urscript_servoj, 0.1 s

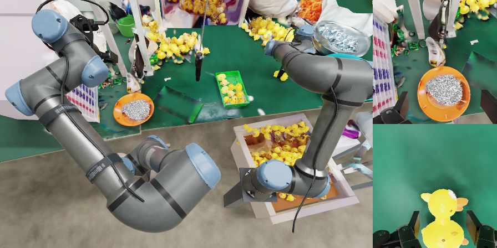R joints -98 -128 -83 -60 90 -66, 668 -540 33, 0 0 -100, 83 -56 -1, 59. L joints -45 -54 -110 -84 71 39, 376 370 418, 48 1 -88, 2 -100 0, 88. Camera -189 39 1001, 46 1 -89, 1 -100 0
servoj([-1.7155, -2.2280, -1.4486, -1.0410, 1.5764, -1.1443]) # right
rq_move(82) # right
servoj([-0.7910, -0.9457, -1.9195, -1.4709, 1.2389, 0.6868]) # left
rq_move(0) # left

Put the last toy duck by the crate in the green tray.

servoj([-1.7156, -2.2375, -1.4549, -1.0257, 1.5764, -1.1443]) # right
rq_move(92) # right
